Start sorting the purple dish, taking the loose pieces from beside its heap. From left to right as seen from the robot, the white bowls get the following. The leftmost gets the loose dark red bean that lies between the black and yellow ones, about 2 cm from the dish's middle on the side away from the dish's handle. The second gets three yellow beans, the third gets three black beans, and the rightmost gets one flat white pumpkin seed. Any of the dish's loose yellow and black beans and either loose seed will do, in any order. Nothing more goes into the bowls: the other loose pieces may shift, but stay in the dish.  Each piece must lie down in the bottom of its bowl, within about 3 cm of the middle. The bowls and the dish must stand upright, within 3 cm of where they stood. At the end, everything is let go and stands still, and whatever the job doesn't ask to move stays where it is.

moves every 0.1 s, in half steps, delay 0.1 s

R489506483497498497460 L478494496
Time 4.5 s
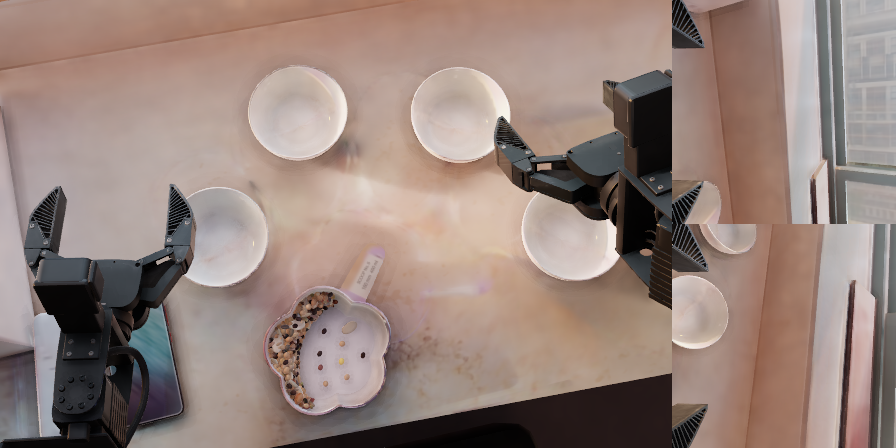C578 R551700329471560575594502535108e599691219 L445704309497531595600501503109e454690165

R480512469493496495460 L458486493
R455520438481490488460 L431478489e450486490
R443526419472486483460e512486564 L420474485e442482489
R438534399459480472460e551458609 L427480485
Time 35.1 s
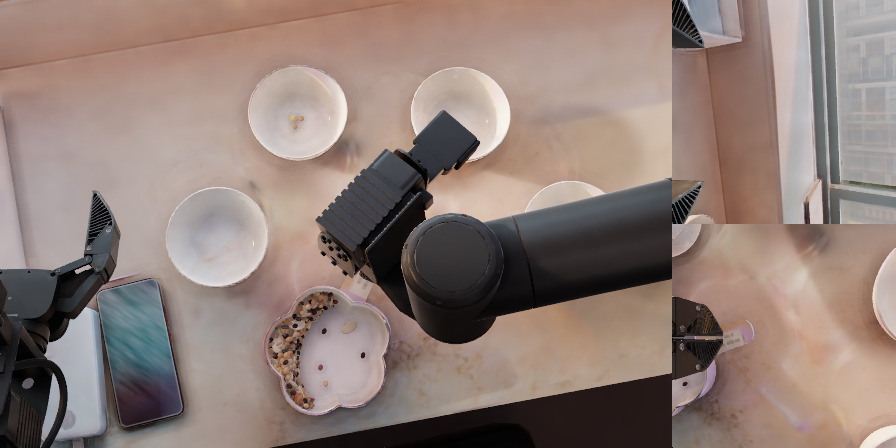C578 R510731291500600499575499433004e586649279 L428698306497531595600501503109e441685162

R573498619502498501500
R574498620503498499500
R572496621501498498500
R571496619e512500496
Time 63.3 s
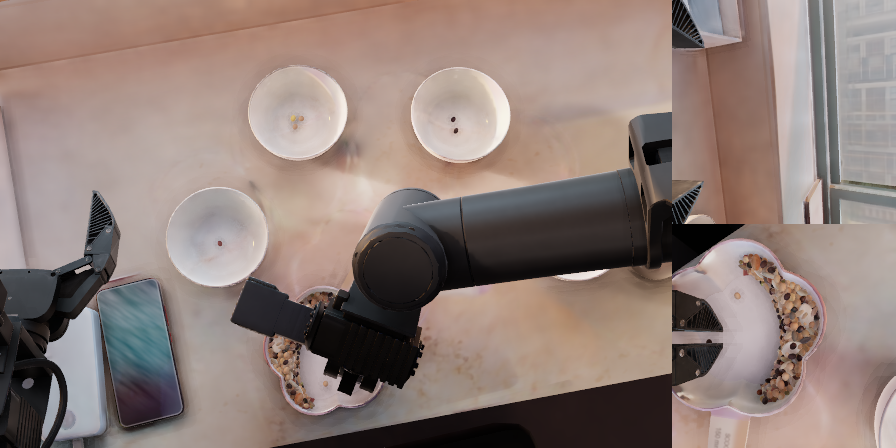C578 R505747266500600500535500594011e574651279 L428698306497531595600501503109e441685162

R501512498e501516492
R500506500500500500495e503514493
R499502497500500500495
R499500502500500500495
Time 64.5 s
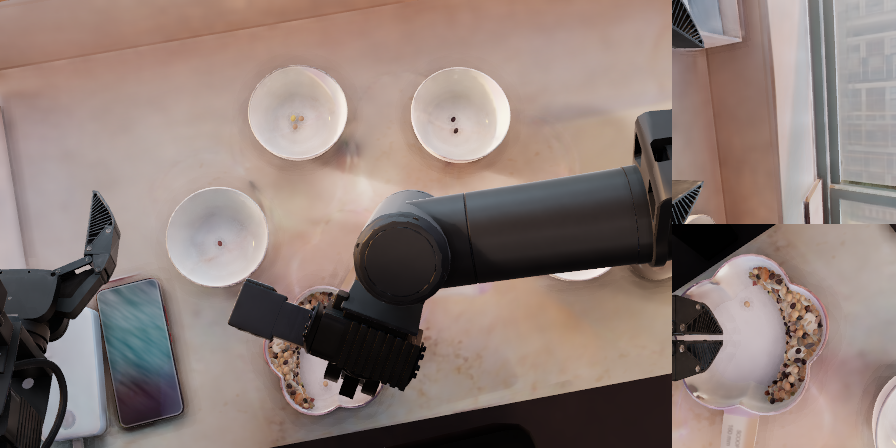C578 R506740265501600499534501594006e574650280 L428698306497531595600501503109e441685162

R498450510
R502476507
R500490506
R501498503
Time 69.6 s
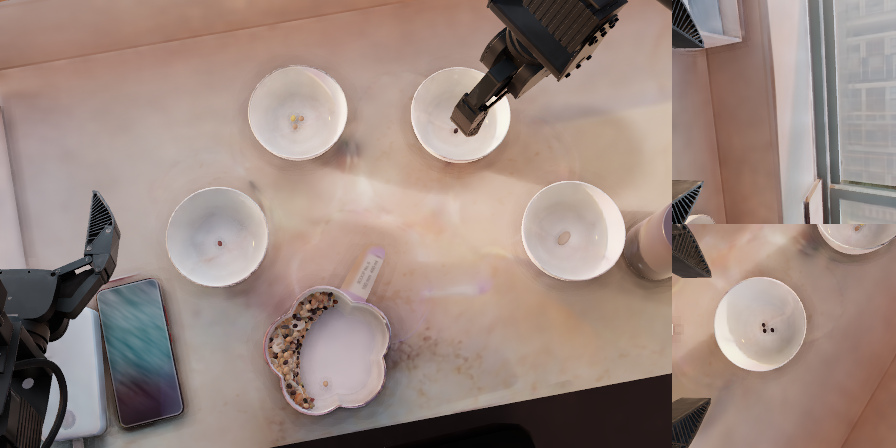C578 R545720334499600499576501565104e588626285 L428698306497531595600501503109e441685162

R509492505
hold
R497496501
R499496502
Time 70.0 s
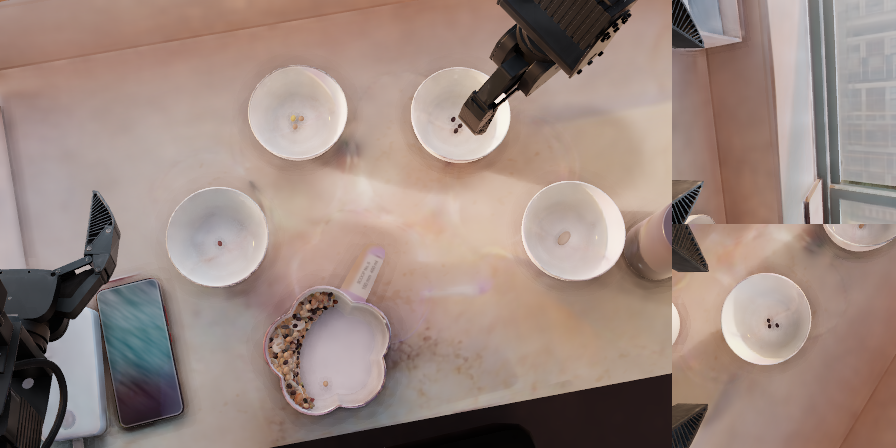C578 R547719334500600499576501565108e589624285 L428698306497531595600501503109e441685162

R499496502
hold
hold
hold
hold
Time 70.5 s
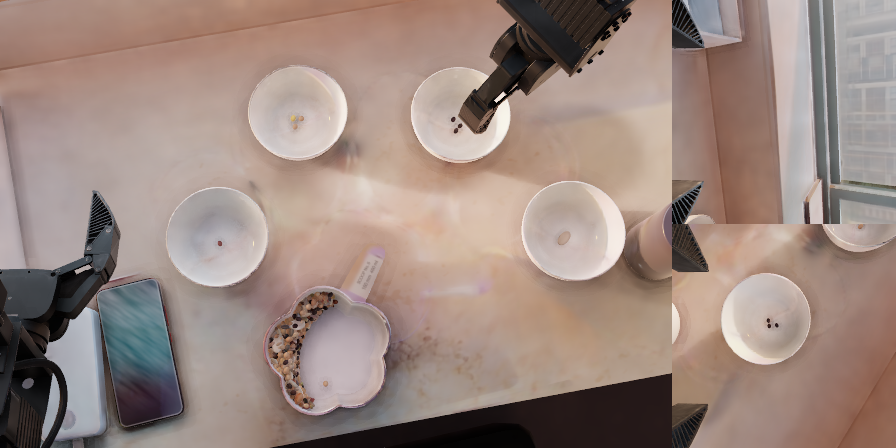C578 R547718335500600499576501566108e589623285 L428698306497531595600501503109e441685162

hold
hold
hold
hold
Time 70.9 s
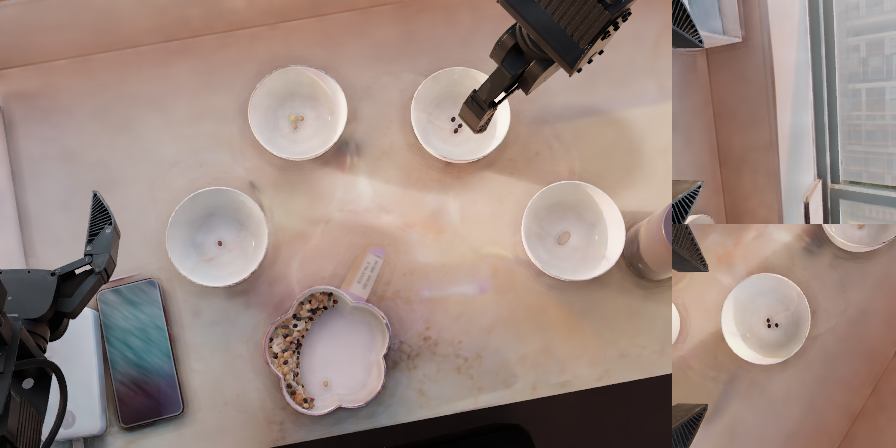C578 R547718335500600499576501566108e589623285 L428698306497531595600501503109e441685162

hold
hold
hold
hold
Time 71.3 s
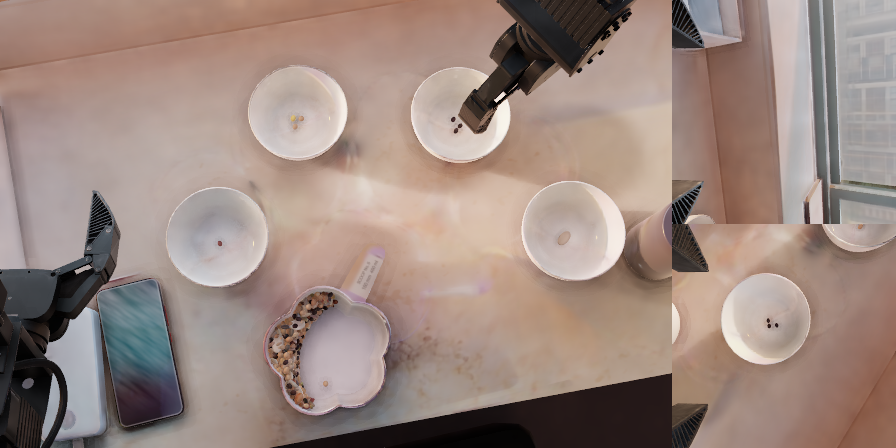C578 R547718335500600499576501566108e589623285 L428698306497531595600501503109e441685162

done
